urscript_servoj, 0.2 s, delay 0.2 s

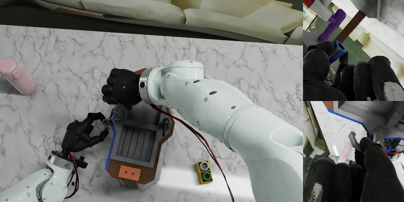R joints 42 -86 -60 -89 5 -25 -29, 453 78 322, -31 16 -94, -46 -89 0, 5, tips 25 -141 180, 15 -154 178, -10 -138 116, 10 -132 107, 20 -121 92. L joints 84 -37 -35 -94 8 -14 47, 422 136 153, 26 -96 5, 96 26 4, 22, tips 0 137 191, 2 170 195, -10 135 108, 3 134 100, 19 124 93. Camera 168 -31 1122, 34 3 -94, 8 -100 0
servoj([0.7333, -1.4973, -1.0455, -1.5478, 0.0916, -0.4394, -0.4983]) # right
rq_move(241) # right
set_thumb([0.025, -0.141, 0.180]) # right
set_index([0.015, -0.154, 0.178]) # right
set_middle([-0.010, -0.138, 0.116]) # right
set_ring([0.010, -0.132, 0.107]) # right
set_little([0.020, -0.121, 0.092]) # right
servoj([1.4707, -0.6519, -0.6139, -1.6358, 0.1470, -0.2501, 0.8212]) # left
rq_move(198) # left
set_thumb([0.000, 0.137, 0.191]) # left
set_index([0.002, 0.170, 0.195]) # left
set_middle([-0.010, 0.135, 0.108]) # left
set_ring([0.003, 0.134, 0.100]) # left
set_little([0.019, 0.124, 0.093]) # left

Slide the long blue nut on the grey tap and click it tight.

rq_move(255) # right
servoj([1.4848, -0.7516, -0.6170, -1.6384, 0.1101, -0.2417, 0.8636]) # left
rq_move(255) # left
